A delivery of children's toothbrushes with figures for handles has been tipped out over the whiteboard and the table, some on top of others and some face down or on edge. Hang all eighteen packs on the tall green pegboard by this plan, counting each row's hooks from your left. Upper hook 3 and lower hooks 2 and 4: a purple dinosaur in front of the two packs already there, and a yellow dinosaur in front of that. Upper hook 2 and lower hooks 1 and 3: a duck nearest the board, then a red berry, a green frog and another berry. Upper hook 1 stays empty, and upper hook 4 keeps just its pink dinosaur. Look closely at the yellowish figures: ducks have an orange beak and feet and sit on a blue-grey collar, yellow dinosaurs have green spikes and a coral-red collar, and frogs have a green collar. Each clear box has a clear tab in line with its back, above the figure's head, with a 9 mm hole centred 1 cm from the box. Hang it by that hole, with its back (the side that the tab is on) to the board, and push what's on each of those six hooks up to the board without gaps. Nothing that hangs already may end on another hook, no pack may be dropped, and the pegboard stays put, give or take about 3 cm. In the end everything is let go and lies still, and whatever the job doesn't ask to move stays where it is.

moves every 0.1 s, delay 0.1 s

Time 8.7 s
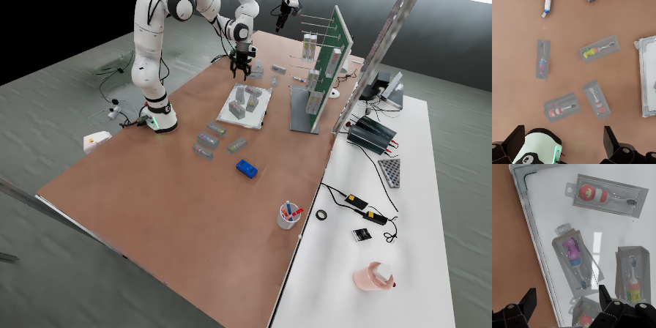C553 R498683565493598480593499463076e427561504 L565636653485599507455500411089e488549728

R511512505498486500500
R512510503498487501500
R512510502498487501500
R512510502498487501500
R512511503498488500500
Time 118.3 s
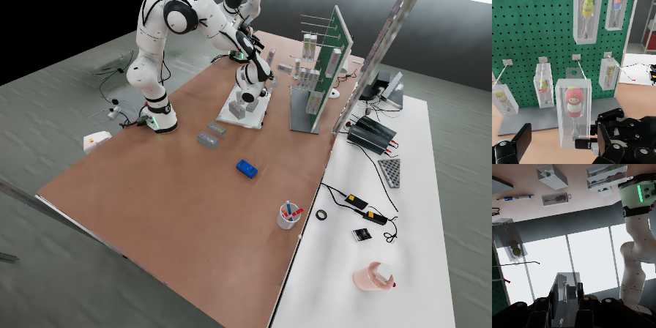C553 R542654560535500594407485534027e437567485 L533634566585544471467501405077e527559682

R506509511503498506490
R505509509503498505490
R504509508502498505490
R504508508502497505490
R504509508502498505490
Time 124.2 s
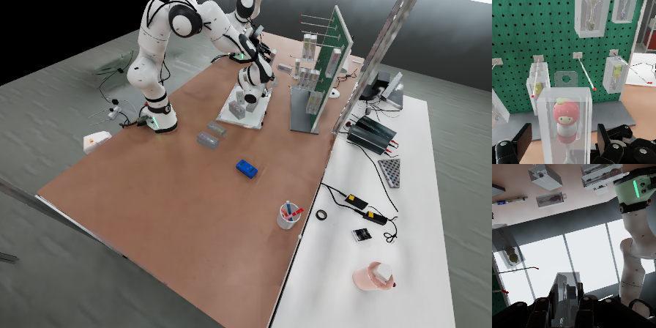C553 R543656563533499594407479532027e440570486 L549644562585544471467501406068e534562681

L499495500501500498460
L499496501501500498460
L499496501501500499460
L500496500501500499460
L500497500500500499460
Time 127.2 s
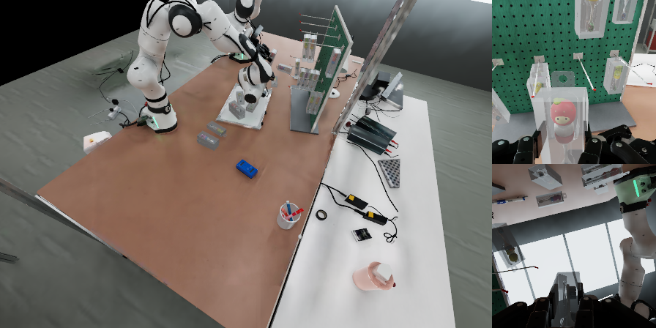C553 R543656563533498594407480532027e440570486 L548643562585543472468501405046e534562680

R500502500500500500532
R500500501500500500522
R500496504500500499508 L501506502
R500494504 L502511502
R500493504 L502513503502500502490
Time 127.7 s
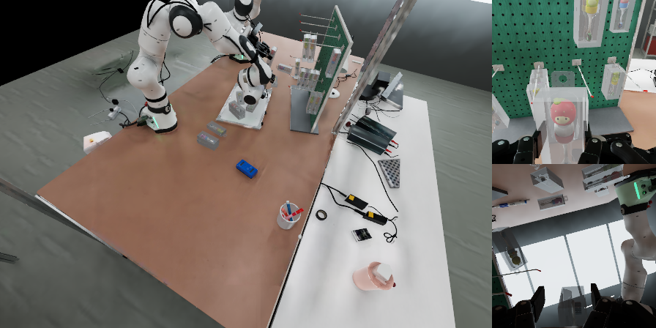C553 R543658561533499594408479532058e441570486 L548639561586541470467500405046e532561681

R500493504 L502513502502500502490
R501493503 L501511502502500502490
R501494502 L500509500
R502495501 L499507499
R502497500 L499505499
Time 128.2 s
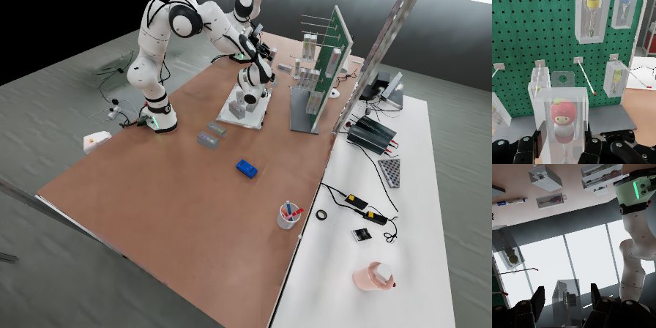C553 R543657563533499594407480532058e441570486 L549642562586542471467502406046e533561680

R497499488 L499503499
R493501476
R488502462 L492496501
R481502451 L484491503
R478501456 L483490504
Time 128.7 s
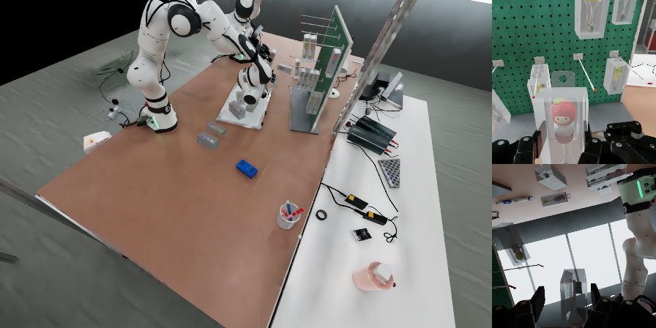C553 R544656558535499594408480534058e440569485 L548643562585543471467502406046e534562680

R475501463500497501518 L495496517500497500490
R474501471500497501518 L509503529501494498490
R474501477500496501517 L518508538501493497490
R473501476500496501500 L525512544500493496490
R473500473500496500500 L527512546499493495490
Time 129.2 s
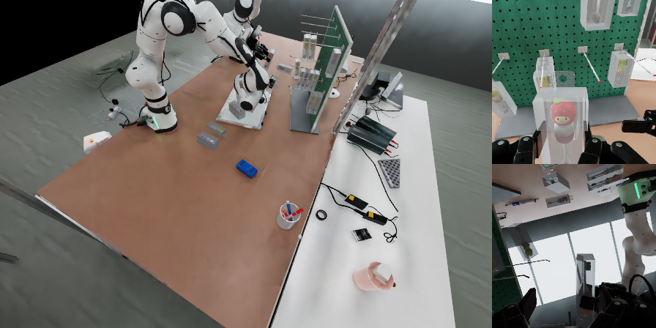C553 R540657546536498593408480534076e437567481 L547646567585546474469503405046e534561681

R473499470500497500500 L528511547498493494490
R476499476 L520503537497495494490
R479500484 L519503537497496495490e474480522
R482500492500497500500 L519503538497496495490
R484500497499496500500 L523505543498495495490
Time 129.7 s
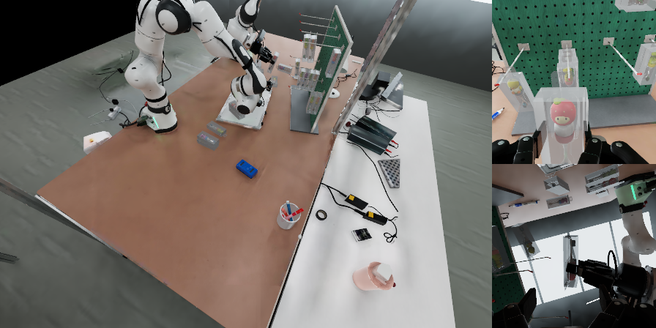C553 R537656538536498593408480535076e435566479 L555654578587546480476504403046e536560685

R485501498499496500500 L519500536498496494490
R485501498500496500500 L519502538498496495490
R488500497 L519504541497496496490
R492500496 L520506546497495497490
R496500496 L517501539498496496490
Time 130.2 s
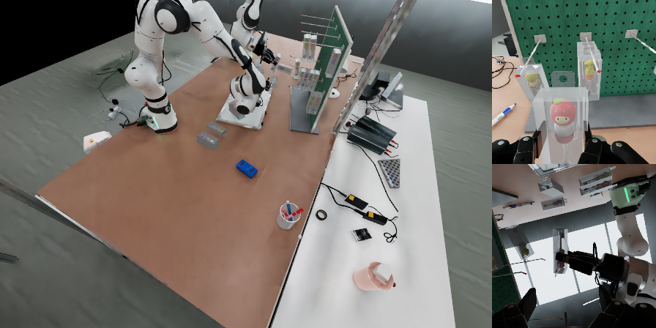C553 R533656538533498594407480532076e435565478 L562661589587547484480504402046e533557690

R499500498 L517498537498496495490
L516496533498497495490
L515496531498497495490e458485517
L515495530498497495490
L514493527497497495490
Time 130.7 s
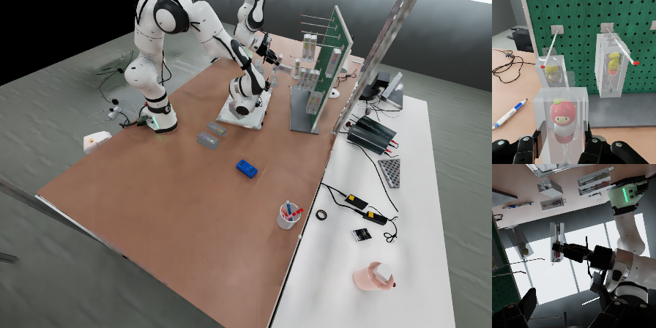C553 R532656537533498595407480531076e434565478 L567666599587548487483504402046e529554695

L513491523497498494490
L511490519497498494490
L512490515498498495490
L512491511498498495490
L514492508498498496490
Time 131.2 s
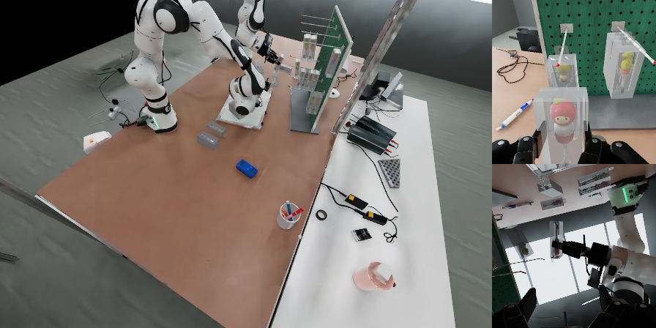C553 R532656537533498595407480531076e434565478 L569667603587548488484504401046e525552696

L515493507497499496490
L514493505497499496490
L512492503497500495490
L509492502497501495490
L507491501497501495490
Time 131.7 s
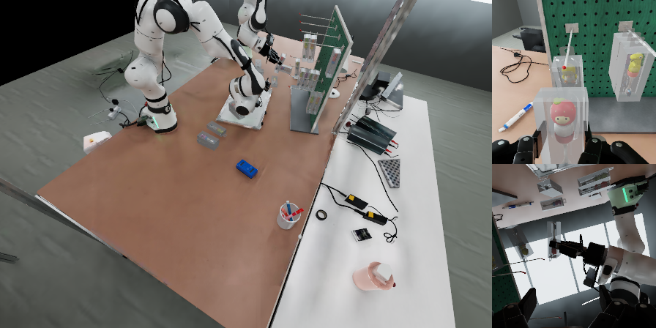C553 R532656537532498595407480531076e434565478 L572667605587548490486504401046e525552697

L506492501497501495490
L506492501497501495490
L506492501497501495490
L505493502498501496490
L503493503499501497490
